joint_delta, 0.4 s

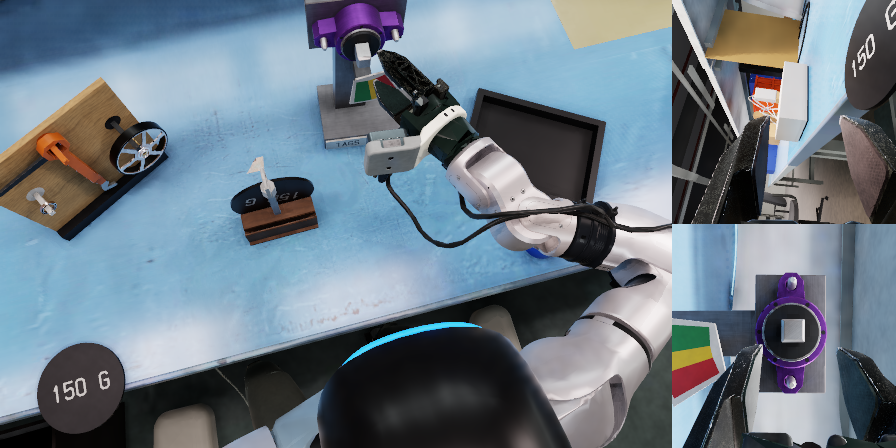R joints -51 -69 45 -39 -13 42 9, 374 -83 256, 91 42 -9, 10 -2 99, 43. L joints 56 40 -16 2 20 0 77, 20 368 71, 79 61 0, 9 -11 -99, 39. Camera 80 40 720, 27 -6 -96, -23 -97 0

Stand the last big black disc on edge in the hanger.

R500500500500500500500501 L390440496730625453526499
